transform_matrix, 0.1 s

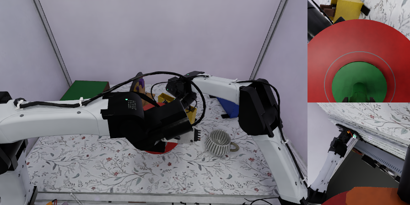R 265 8 165, -58 73 -36, -46 -66 -59, 20. L 189 -5 238, 69 -17 -70, -70 6 -71, 21. Camera -166 -6 654, 76 3 -65, 3 -100 -2
right matrix: 0.671 -0.458 -0.583 0.265 0.180 -0.662 0.728 0.008 -0.719 -0.593 -0.362 0.165; gripper: 0.020
left matrix: -0.167 -0.701 0.694 0.189 -0.983 0.062 -0.174 -0.005 0.079 -0.711 -0.699 0.238; gripper: 0.021

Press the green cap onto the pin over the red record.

right matrix: 0.663 -0.471 -0.581 0.267 0.170 -0.661 0.731 0.007 -0.729 -0.583 -0.359 0.164; gripper: 0.000
left matrix: -0.165 -0.707 0.688 0.188 -0.983 0.062 -0.173 -0.007 0.080 -0.705 -0.705 0.236; gripper: 0.000
